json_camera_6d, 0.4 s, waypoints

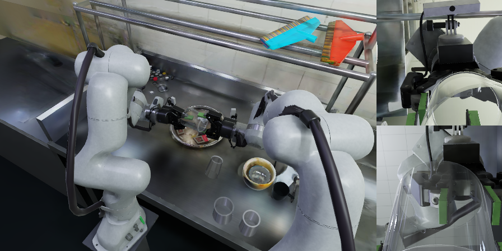R 47 -18 1081, -91 -27 32, 2 73 68, 83. L 14 -21 1124, 94 18 -28, -6 -74 -67, 38. Camera 984, 0 -73 -69
{"right": {"position": [0.047, -0.018, 1.081], "rotation": [0.419, -0.622, 0.661, 0.021, 0.735, 0.678], "gripper": 0.083}, "left": {"position": [0.014, -0.021, 1.124], "rotation": [0.331, -0.650, 0.684, -0.060, -0.738, -0.672], "gripper": 0.038}}

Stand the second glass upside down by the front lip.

{"right": {"position": [0.059, -0.002, 1.061], "rotation": [0.422, -0.622, 0.659, 0.101, 0.755, 0.648], "gripper": 0.043}, "left": {"position": [-0.010, -0.037, 1.145], "rotation": [0.335, -0.646, 0.686, -0.051, -0.739, -0.672], "gripper": 0.038}}
